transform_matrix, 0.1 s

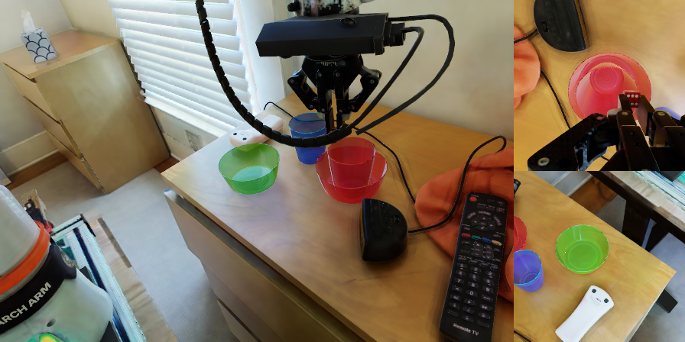R 464 -76 140, -1 -4 -100, -45 89 -3, 14. Camera 124 -399 431, 39 69 -61, 78 -60 -17
matrix: -0.894 -0.447 -0.011 0.464 -0.447 0.894 -0.039 -0.076 0.027 -0.030 -0.999 0.140; gripper: 0.014

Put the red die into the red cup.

matrix: -0.924 -0.383 -0.011 0.474 -0.383 0.924 -0.008 -0.081 0.013 -0.004 -1.000 0.132; gripper: 0.000
